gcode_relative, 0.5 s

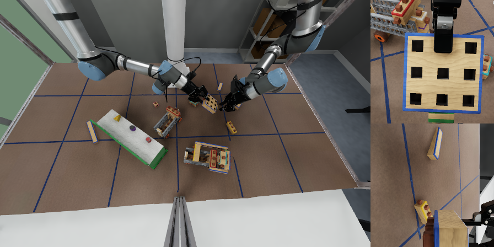R 440 180 230, 31 79 -53, 8 53 84, 44. L 474 282 211, -8 -52 -85, -96 27 -8, 41. Camera 857 1 809, -41 7 -91, 6 100 5

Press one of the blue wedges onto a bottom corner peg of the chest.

T1 G91 G1 X0.0 Y0.0 Z0.0 A0.0 B0.0 C0.0 S3.7
T2 G91 G1 X-9.9 Y20.9 Z1.2 A4.5 B1.4 C6.1 S47.0
